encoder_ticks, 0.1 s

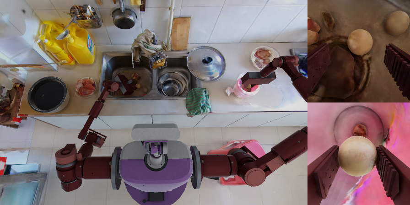R joints 48 38 -51 -71 117 73 7, 489 -622 108, 0 1 -100, 0 -100 -1, 37. L joints 36 86 -59 -65 -44 65 38, 620 169 -138, 30 -53 -79, -87 -49 0, 58. Camera 12 2 1221, 32 0 -95, -2 -100 -1
2589,2480,1473,1236,3376,2876,2126,37,2460,3022,1381,1308,1550,2785,2478,58

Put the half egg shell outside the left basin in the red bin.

2539,2484,1473,1237,3372,2838,2132,35,2460,3022,1381,1308,1550,2785,2478,58
